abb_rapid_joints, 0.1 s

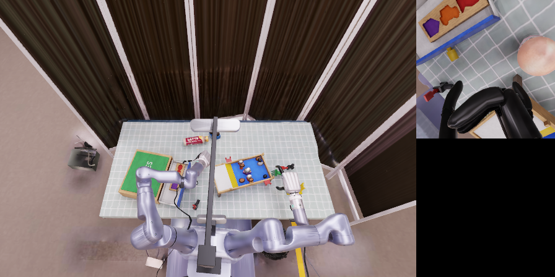R joints 6 -63 3 -102 -91 87 -9, 331 -348 224, 38 64 -66, 82 9 56, 101, tips -39 70 134, -47 157 135, -43 80 79, -55 82 65, -70 76 55. L joints -68 -93 -46 -99 -24 64 136, 423 67 131, -26 12 -96, 76 -59 -28, 74, tips 32 80 128, 50 139 140, 44 69 83, 55 73 67, 70 70 57. Camera -106 -2 1348, 51 3 -86, 4 -100 -1
T_ROB_R: MoveAbsJ [6.3,-63.2,3.2,-101.7,-91.1,87.4,-9.2], vmax, fine, tool0;
T_ROB_R: g_MoveTo 101.0;
T_ROB_R: Set_thumb [-39.5,70.1,133.6];
T_ROB_R: Set_index [-47.2,157.2,135.2];
T_ROB_R: Set_middle [-42.5,79.6,79.0];
T_ROB_R: Set_ring [-55.0,81.6,65.1];
T_ROB_R: Set_little [-70.3,76.5,54.5];
T_ROB_L: MoveAbsJ [-68.4,-93.4,-45.7,-98.9,-24.0,64.2,136.3], vmax, fine, tool0;
T_ROB_L: g_MoveTo 74.3;
T_ROB_L: Set_thumb [32.1,80.1,127.7];
T_ROB_L: Set_index [50.0,139.4,140.1];
T_ROB_L: Set_middle [44.2,69.3,82.8];
T_ROB_L: Set_ring [55.0,72.7,66.6];
T_ROB_L: Set_little [70.5,70.4,56.9];

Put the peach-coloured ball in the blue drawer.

T_ROB_L: MoveAbsJ [-62.3,-91.2,-47.2,-95.5,-21.2,48.9,138.3], vmax, fine, tool0;
T_ROB_L: g_MoveTo 83.9;
T_ROB_L: Set_thumb [32.5,79.2,128.5];
T_ROB_L: Set_index [49.8,140.9,140.1];
